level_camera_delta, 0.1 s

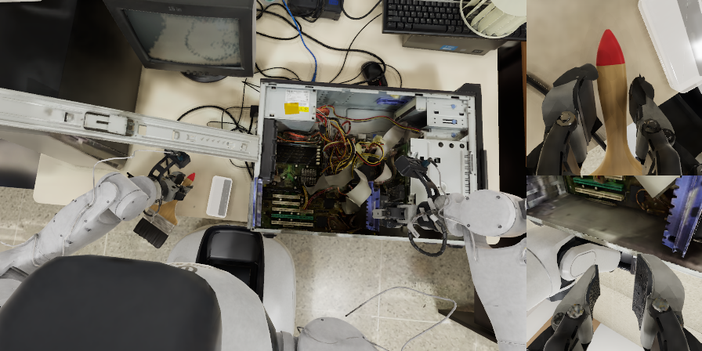R 282 751 8, -50 87 2, 86 50 -5, 27. L -231 947 96, 37 91 20, 78 -19 -60, 24. Camera 1025, 1 99 13, 100 -1 0

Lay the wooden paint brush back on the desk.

R500500500500500500499 L509509555509472499476
